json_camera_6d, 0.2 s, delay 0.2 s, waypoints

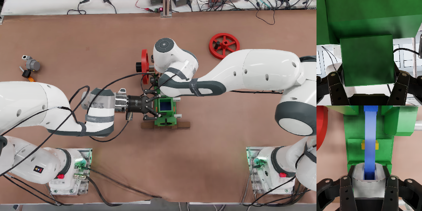R 34 -94 1000, 4 35 94, 100 -3 -3, 47. L 31 2 874, 96 6 27, -1 -97 25, 70. Camera 1042, -3 -33 -94
{"right": {"position": [0.034, -0.094, 1.000], "rotation": [-0.021, -0.936, 0.352, 0.999, -0.032, -0.025], "gripper": 0.047}, "left": {"position": [0.031, 0.002, 0.874], "rotation": [-0.273, 0.242, 0.931, -0.011, -0.969, 0.249], "gripper": 0.070}}

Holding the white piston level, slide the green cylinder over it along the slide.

{"right": {"position": [0.035, -0.096, 1.000], "rotation": [-0.015, -0.936, 0.351, 0.999, -0.027, -0.029], "gripper": 0.006}, "left": {"position": [0.031, -0.020, 0.880], "rotation": [-0.276, 0.236, 0.932, 0.005, -0.969, 0.247], "gripper": 0.029}}
